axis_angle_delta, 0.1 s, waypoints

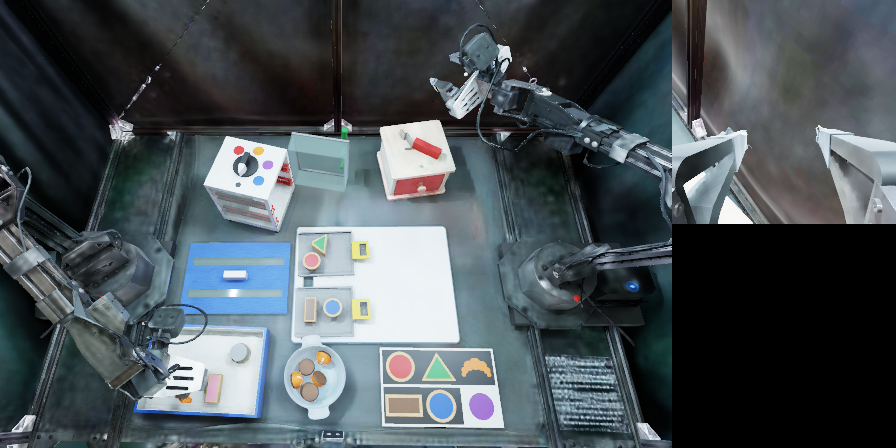R 384 -227 271, 74 57 -35, 67 -66 34, 49. L -222 291 83, 0 0 -100, 3 100 0, 25. Camera -255 -14 878, 42 1 -91, 1 -100 -1

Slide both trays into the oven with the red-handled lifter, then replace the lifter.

right position: -2.1 -0.1 -3.5; rotation: 0.04 0.96 0.27 2.2; gripper: 5.0
left position: 0.0 0.0 0.1; rotation: 0.09 0.99 -0.04 0.4; gripper: 1.5
